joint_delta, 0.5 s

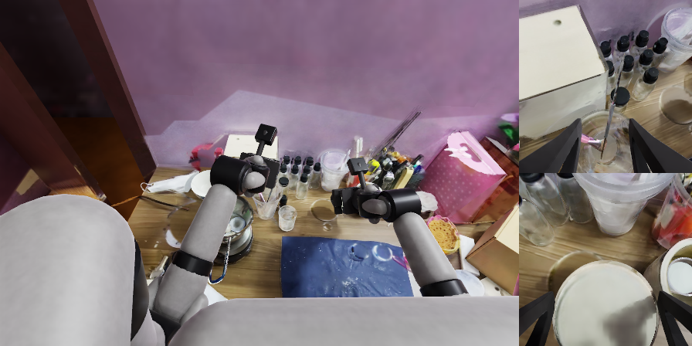R joints 13 19 -3 -119 12 57 -2, 538 -197 95, 67 11 -73, 16 -99 0, 83. L joints 5 11 -20 -124 5 63 -3, 561 35 195, 70 -34 -63, -42 -91 1, 39. Torso joints 699. Base. Camera 63 59 686, 70 0 -71, -1 -100 -1

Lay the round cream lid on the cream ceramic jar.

R475578555503527500408460 L527525506443505500502501 B500500500
